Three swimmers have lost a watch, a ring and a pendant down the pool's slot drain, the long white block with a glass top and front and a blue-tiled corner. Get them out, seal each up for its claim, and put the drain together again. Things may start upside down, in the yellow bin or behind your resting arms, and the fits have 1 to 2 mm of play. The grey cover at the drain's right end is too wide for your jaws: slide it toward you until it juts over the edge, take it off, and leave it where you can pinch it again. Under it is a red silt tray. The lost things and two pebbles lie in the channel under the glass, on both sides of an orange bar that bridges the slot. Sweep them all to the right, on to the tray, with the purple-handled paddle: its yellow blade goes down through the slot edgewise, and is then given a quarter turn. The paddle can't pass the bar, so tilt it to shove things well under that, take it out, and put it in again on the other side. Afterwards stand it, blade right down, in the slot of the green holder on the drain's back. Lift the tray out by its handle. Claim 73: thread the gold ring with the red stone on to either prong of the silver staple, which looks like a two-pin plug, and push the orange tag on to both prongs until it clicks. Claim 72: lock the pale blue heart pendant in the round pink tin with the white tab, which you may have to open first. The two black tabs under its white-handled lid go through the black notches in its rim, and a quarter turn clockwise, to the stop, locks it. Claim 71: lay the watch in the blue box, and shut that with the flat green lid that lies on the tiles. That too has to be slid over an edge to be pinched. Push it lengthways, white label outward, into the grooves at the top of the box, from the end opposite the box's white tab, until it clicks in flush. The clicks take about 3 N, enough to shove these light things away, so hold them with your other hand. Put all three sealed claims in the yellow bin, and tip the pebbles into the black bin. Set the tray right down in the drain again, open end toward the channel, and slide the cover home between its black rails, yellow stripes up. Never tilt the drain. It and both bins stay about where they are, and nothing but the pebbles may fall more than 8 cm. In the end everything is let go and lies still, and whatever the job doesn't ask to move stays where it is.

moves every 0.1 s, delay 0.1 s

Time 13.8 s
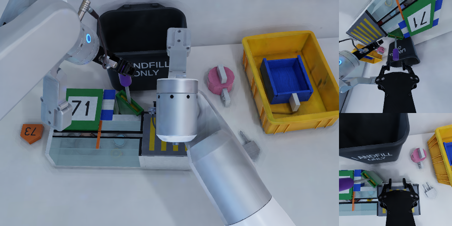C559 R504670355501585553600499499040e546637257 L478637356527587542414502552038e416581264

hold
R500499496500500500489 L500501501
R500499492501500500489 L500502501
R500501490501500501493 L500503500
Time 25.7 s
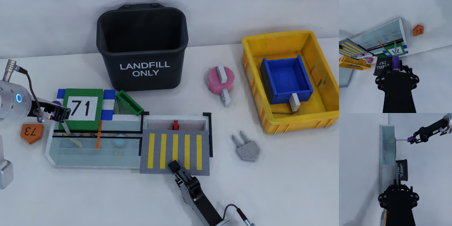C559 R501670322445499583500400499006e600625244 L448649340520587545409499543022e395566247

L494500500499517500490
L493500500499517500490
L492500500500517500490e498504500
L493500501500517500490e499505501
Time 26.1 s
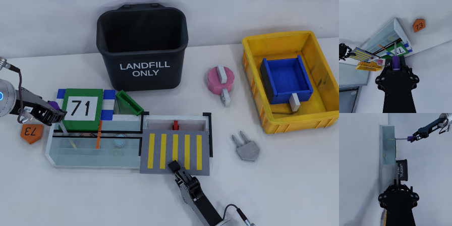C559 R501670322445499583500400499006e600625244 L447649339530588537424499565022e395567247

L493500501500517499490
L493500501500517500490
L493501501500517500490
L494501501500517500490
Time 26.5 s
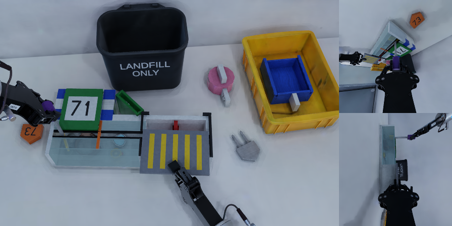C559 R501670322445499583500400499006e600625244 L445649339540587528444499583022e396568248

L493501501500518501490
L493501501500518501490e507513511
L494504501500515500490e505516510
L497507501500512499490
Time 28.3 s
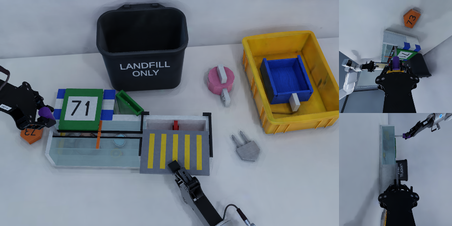C559 R501670322445499583500400499006e600625244 L444656339546588514472499596022e402575255

L527499499
L529498500
L529498500
L529498500
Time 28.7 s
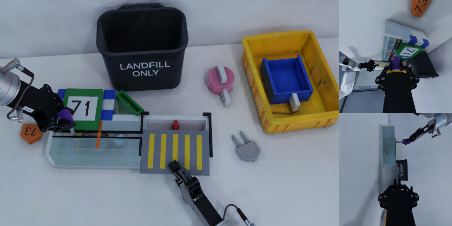C559 R501670322445499583500400499006e600625244 L454656339546588514472500596022e404575257

L530498500
L517499500500501492490
L503499499500501485490
L488503500500499482490
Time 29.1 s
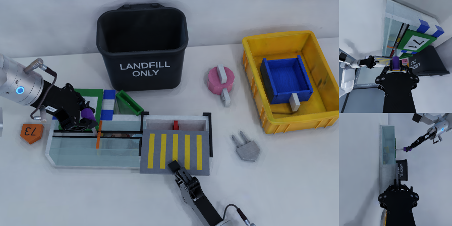C559 R501670322445499583500400499006e600625244 L461655339555583513474502597022e405577257

L488504500500499481490
L488506500500499481490
L489507500499499481490
L491508500499499481490
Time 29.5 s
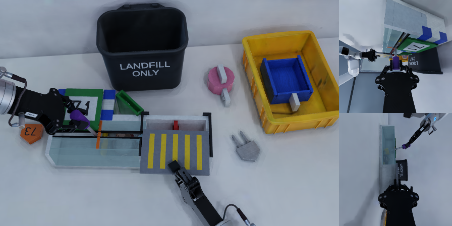C559 R501670322445499583500400499006e600625244 L457657339575565512476509597022e400587256

L492509500500499482490
L496507500500499490490
L499505500
L504496500500500506490
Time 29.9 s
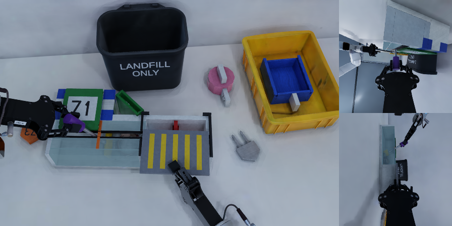C559 R501670322445499583500400499006e600625244 L455659339584553513477514596022e400594256

L505492500500500513490
L506488500500500518490
L506485500500500519490
L506482500500501520490
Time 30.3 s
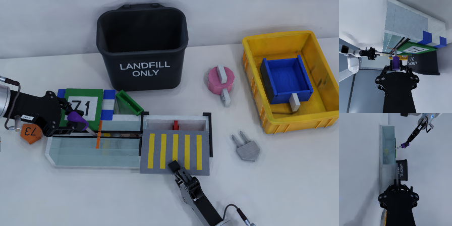C559 R501670322445499583500400499006e600625244 L457656339567573513473508596022e401583256

L509480500501501519490
L509480501501499518490
L507481500500497517490
L504487501500490510490
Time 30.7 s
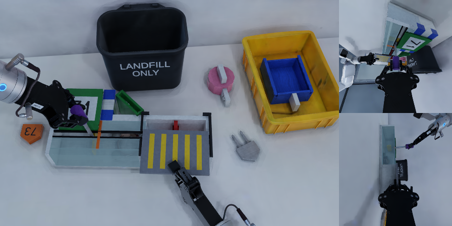C559 R501670322445499583500400499006e600625244 L459650339548586515469501595022e402574255

L501493501501484503490
L497498499500481500490
L497497500500481500490
L498497500500482500490
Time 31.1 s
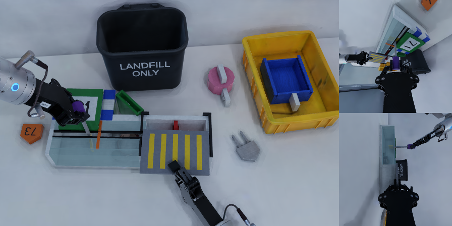C559 R501670322445499583500400499006e600625244 L459650339540588526446500584022e400571253

L498497500501482500490
L497498500501482500490
L496498500500482500490
L496498500500481499490
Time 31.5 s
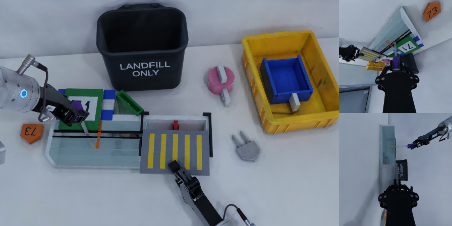C559 R501670322445499583500400499006e600625244 L457649340531588536425499566022e397573251

L497499500501481500490
L497499500501481500490
L497499500500482500490
L497499500500482500490e503495501
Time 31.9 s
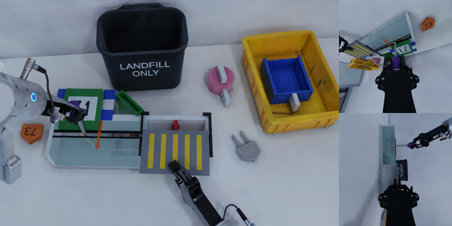C559 R501670322445499583500400499006e600625244 L455649340519588544408500538022e396575250

L498499500501482500490e505494503
L499498500501482501490
L498498500500482501490
L499498500500482501490
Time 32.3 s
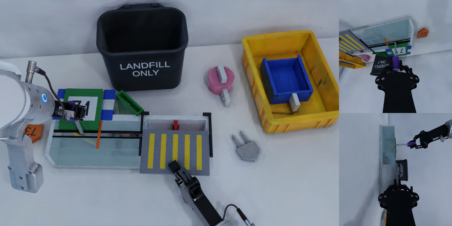C559 R501670322445499583500400499006e600625244 L454649340505588548401500511022e398574252

L499498500501482500490
L499498500501482500490
L498498501500482501490
L500499501500483501490
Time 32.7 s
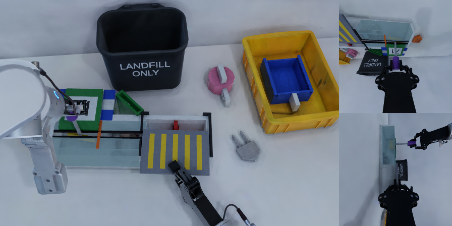C559 R501670322445499583500400499006e600625244 L453649340491588548401499484022e402573254

L501499501500484500490
L501499500500491500490
hold
L500487500
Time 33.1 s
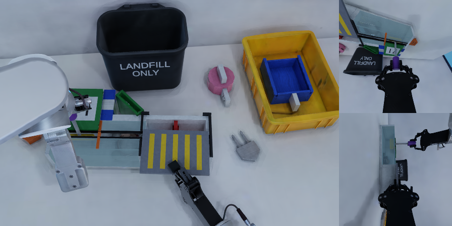C559 R501670322445499583500400499006e600625244 L453649340486588546404499473022e405572256

L501475501
L508468503e508476497
L514471502e513474499
L523481503
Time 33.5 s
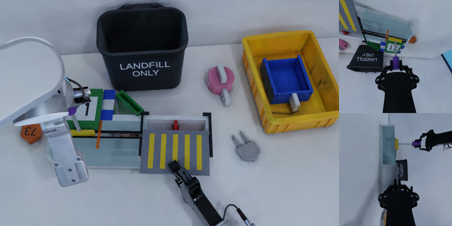C559 R501670322445499583500400499006e600625244 L456640339487588545404499473022e407568256

L526492503
L527498501
L522499500e520487504
L516499500e517484501
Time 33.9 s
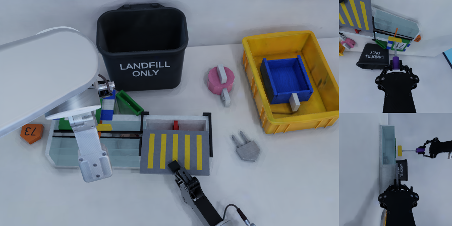C559 R501670322445499583500400499006e600625244 L466639339487588545404500473022e414564258

L510497502
L509499502
L509500501
L508501500e511490499
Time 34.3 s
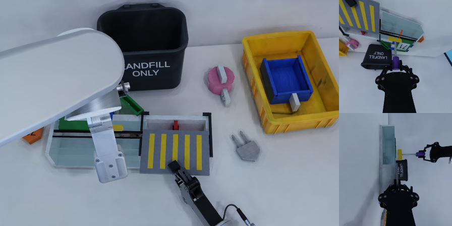C559 R501670322445499583500400499006e600625244 L470639339487588546404499473022e420560259

L508501500e512488498
L506498502
L506498502
L504499501
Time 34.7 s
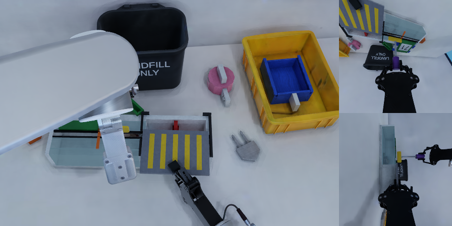C559 R501670322445499583500400499006e600625244 L473639340486588546404499473022e423558259

Le503495498
Le502495498
L500497501
L500498501
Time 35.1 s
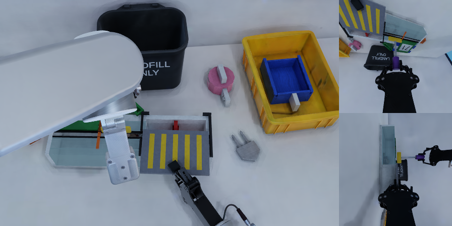C559 R501670322445499583500400499006e600625244 L473639339486588546404499473022e424558259

hold
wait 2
R500497498 L501505500500501499490
R501494496 L501511499
R501491496 L499517497
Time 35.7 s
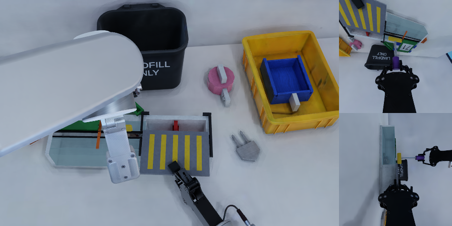C559 R501670321445500583500400500006e601625244 L473641340487587547403500474022e424558259

R501488497 L499519497
R502485498 L499521497
R503482499 L500527495
R506480500 L499522494
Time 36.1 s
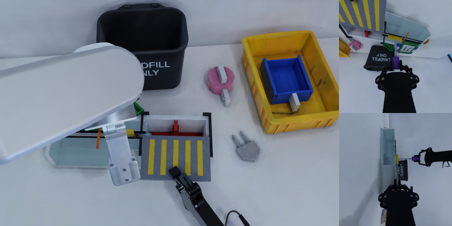C559 R503667318445502583499400502006e604623243 L473647340487587547404500474022e424560260

R508480499 L501506497
R510481500 L500502498499508500490
R512483501 L500502498499514500490
R514486503 L496502497499516500490
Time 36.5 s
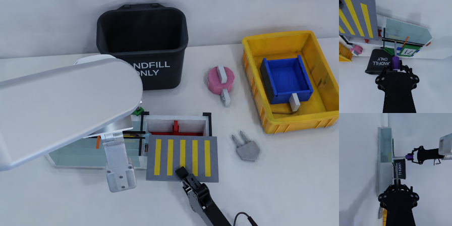C559 R507665317445502583499400502006e607619240 L473648340494587548401500487022e421561260

R515488504 L496502496499518500490
R515488505503500501494 L495502497499519500490
R514489505503500501494 L495502497499518500490
R515489505503500501494 L494502497499518501490
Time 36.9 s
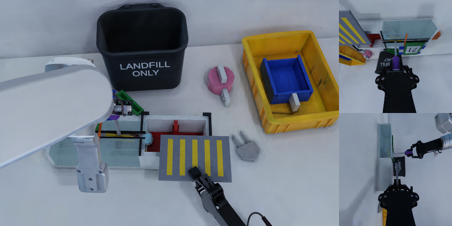C559 R513664317445502583499400502006e610616238 L474648340508587548401501515023e415561257

R515490505503500501494 L493501497499518501490
R515490506503500501494 L493501498499518501490
R515491506503500501494 L492501499500517501490
R516491506503500500494 L492501500500517501490e486510496
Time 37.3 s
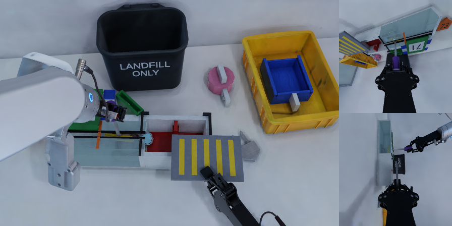C559 R519664317444502583500400502006e613614235 L473648339520588544409500542022e410562256

R516492506503500500494 L493502500499517501490e488511498
R516491506504500501494 L493502500499517501490
R515491506504500501494 L493502500499517503490
R515492505 L492502501498516504490
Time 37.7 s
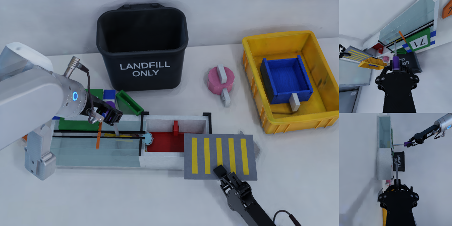C559 R525664318444501583500400501006e615611233 L473648338530588536424500565023e409564255

R516492505 L492502502498516504490
R516491505 L492503502499517504490
R516491505 L493503502500517504490
R515490504 L497501501499518503490
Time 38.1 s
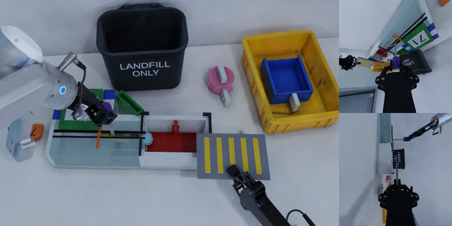C559 R530665318444501583500400502006e617609231 L471649338533590527441497580022e411564257

R515490505 L498500501499518503490e508505506
R515489505 L497500502499517503490e507507507
R516489505 L500501500498517502490
R514489504503499500495 L499504500499515502490
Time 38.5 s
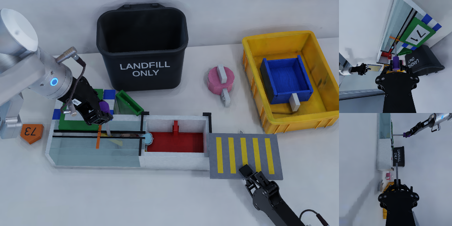C559 R537664318444501583500400502006e619607228 L470649338535592515467497594022e415565259

R513489504 L498507501500512502490
R508489505 L498507500499506501490
R504490505503500500494 L498508500e496512503
R502490504503500501494 L498508500e493513502
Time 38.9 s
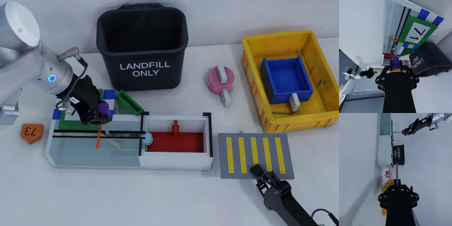C559 R540664318443502582499400502006e620605226 L469651338535593512475497597022e417567261

R503490504503500501494 L499509500
R503490504 L499508500
R503490504 L499510500
R503490504 L498510500
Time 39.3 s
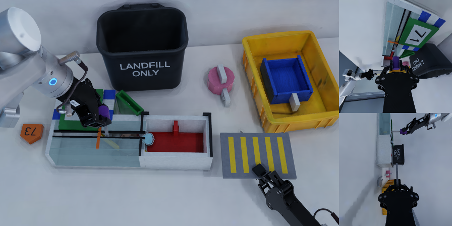C559 R541664318443502582500400502006e620605226 L469654339535593512475497597022e416569261

R502490504 L498506500
R501490504503500500494 L498506499
R500490504503500501494 L498506499
R499491504 L498506499
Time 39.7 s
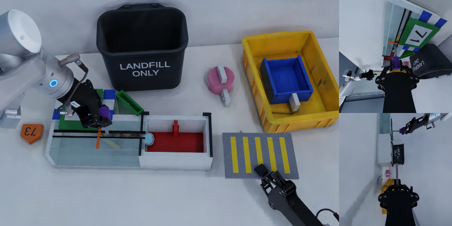C559 R542663318444502583499400502006e620604226 L469654339536593512475497597022e416570261

R498491504 L498506499
R498491504 L498506499
R499491504 L498506499
R499491503 L498505499
R499491503 L498505499
R499491504 L498506499
R499491504 L498506499
R499491503 L498506499
R499491503 L498505499
R499491504 L498505499
R499491504 L499509499500500498490
R499491503 L499513499500500495490
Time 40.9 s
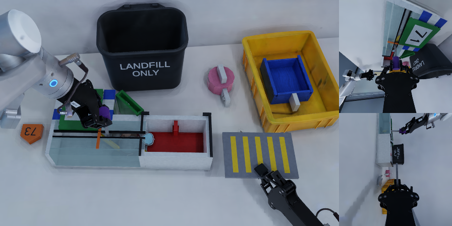C559 R542663318444501583500400501006e620604226 L470654339537592512475497597022e415571261

R499491503 L507512498500500493490
R499491504 L514510498499499492490
R499491504 L519509497499500495490
R499491503 L521508496
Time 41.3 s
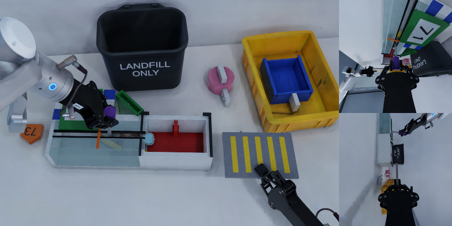C559 R542663318444501583500400501006e620604226 L474655340545588513474499597022e414574262

R499491503 L525507496499501498490
R499491504 L528505495499501497490
R499491504 L527503496
R499491503 L527502495498501498490
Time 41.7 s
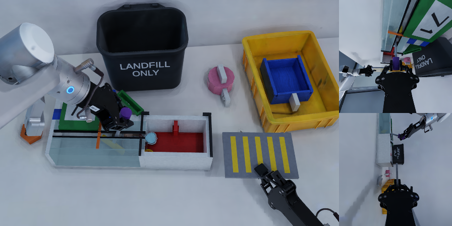C559 R542663318444501583500400501006e620604226 L482657340546587514473499596022e417575263

R499491503 L528502494498501497490
R499491504 L528501494498501497490
R499491504 L528501494498502497490
R499491503 L530500494499502497490
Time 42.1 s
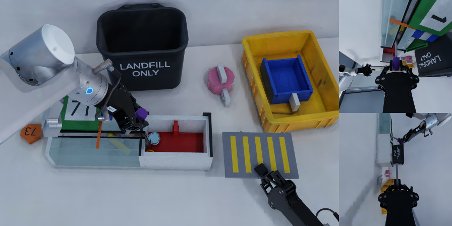C559 R542663318444501583500400501006e620604226 L489657340547587514473499596022e420576264

R499491503 L522500493499501497490
R499491504 L513500493498501498490
R499491504 L507488493498501502490
R499491503 L507475493498501505490
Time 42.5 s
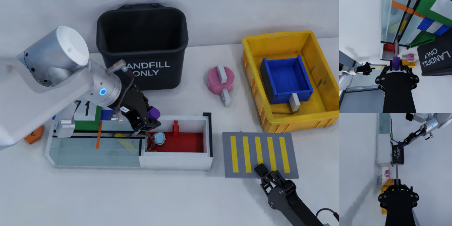C559 R542663318444501583500400501006e620604226 L492655339545588514473499596023e423574265

R499491503 L508459495499502503490
R499491504 L508452496
R499491504 L508453504500496496490
R499491503 L498470511501488498478
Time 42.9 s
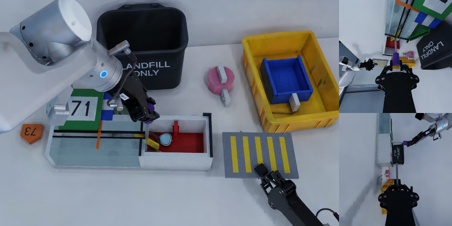C559 R542663318444501583500400501006e620604226 L492645338542590513471500596022e424569264

R499491503 L500500500500500500478
R499491504 L500500500500500500478
R499491504 L502504498498495500490
R499491503 L502501498
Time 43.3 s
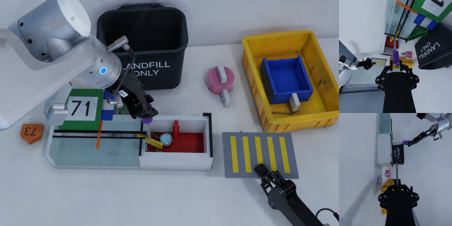C559 R542663318444501583500400501006e620604226 L492645339542590514467500594021e424568264

R499491503 L502501498
R499491504
R499491504
R499491503 L499500500501495500490
R499491503 L499500501501490500490
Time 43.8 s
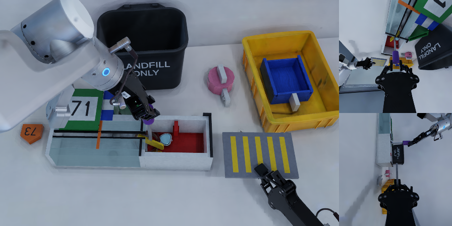C559 R542663318444501583500400501006e620604226 L492645339541590517462499593021e423569263

R499491503 L500500499500487500490
R499491503 L500499499501485500490
R499491503 L500500498501485500490
R499493503 L500500498501485500490
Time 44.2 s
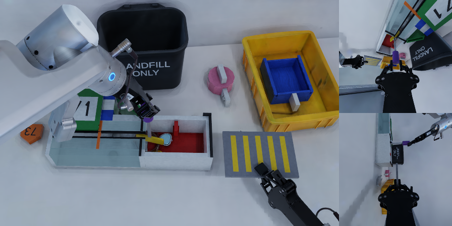C559 R542662318444500583500400500006e620604226 L491644340535590528442497582021e419570263

R499495502 L501501498500486500490
R500497502 L501501497500488500490e499498499
R500497501 L501501498500493500490e501495499
R500497501
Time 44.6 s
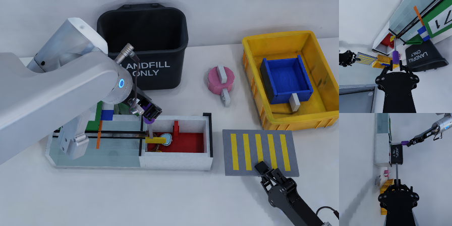C559 R542662319444500583500400500006e620604226 L491645339531589532431497573021e418571262

R499497501
R499497501
R499497501
R499498501
R499498501
R500498501
R500498501
R500498501
R500498501
R500498501
hold
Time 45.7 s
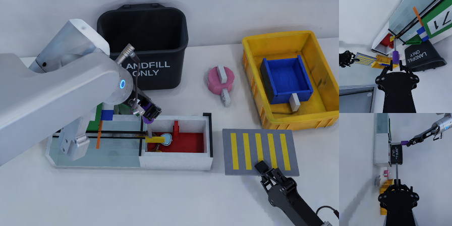C559 R542661319444499583500400499006e620604226 L492645339531589532431497573021e418570262

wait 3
L496501501
L492501502
L489500502
L488499502e497490496
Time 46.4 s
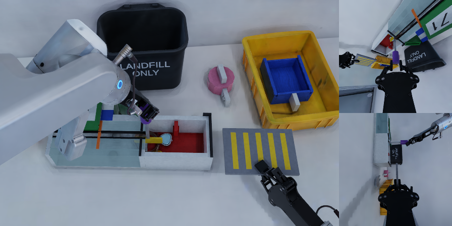C559 R542661319443499582500400499006e620604226 L489645339530590532432497573021e417569262

L483499501e494488494
L476499501
L473499501
L473499501
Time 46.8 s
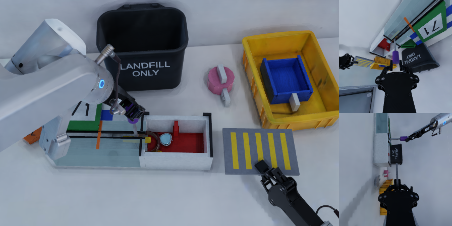C559 R542661319443499582500400499006e620604226 L480645340530590532432497573021e413567259

L475500501
L478501501
L485502501e495495495
L492505501e500496498
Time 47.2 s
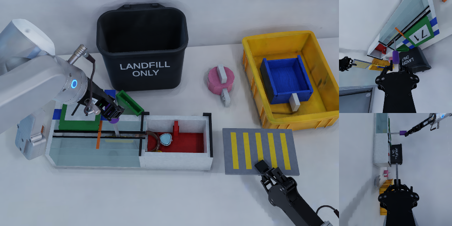C559 R542661319443499582500400499006e620604226 L473646340531590532431497573021e409566257

L497508500
L500509500
L500510500
L500507500
